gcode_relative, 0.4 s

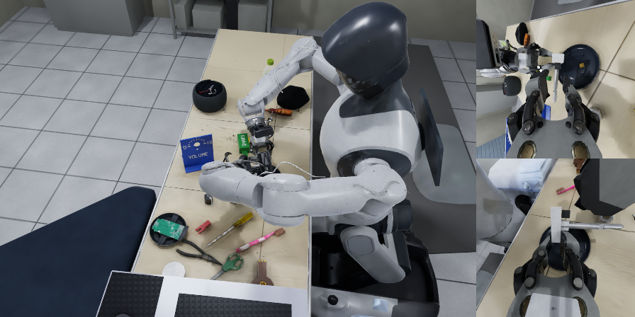R 306 -36 88, -35 84 -41, 94 32 -16, 17. L 343 22 129, -44 -72 -53, -34 68 -65, 25. Camera 291 835 1122, 9 -64 -76, -99 -15 1

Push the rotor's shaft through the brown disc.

T1 G91 G1 X0.0 Y0.0 Z0.0 A0.0 B0.0 C0.0 S0.0
T2 G91 G1 X-5.1 Y26.4 Z-9.2 A5.1 B0.4 C2.0 S41.9
